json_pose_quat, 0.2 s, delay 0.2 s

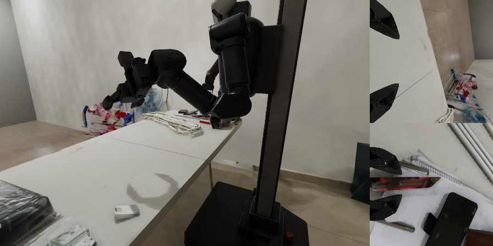R 400 -492 18, 13 5 -99, 39 -92 0, 45. L 380 455 255, 77 -29 -57, -37 -93 -3, 92. Camera -223 1008 421, 45 -85 -28, -88 -47 0
{"right": {"position": [0.400, -0.492, 0.018], "rotation": [0.013, -0.978, -0.199, -0.068], "gripper": 0.045}, "left": {"position": [0.380, 0.455, 0.255], "rotation": [0.075, 0.870, -0.173, 0.456], "gripper": 0.092}}

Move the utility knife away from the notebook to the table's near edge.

{"right": {"position": [0.399, -0.490, 0.022], "rotation": [0.013, -0.977, -0.199, -0.068], "gripper": 0.000}}
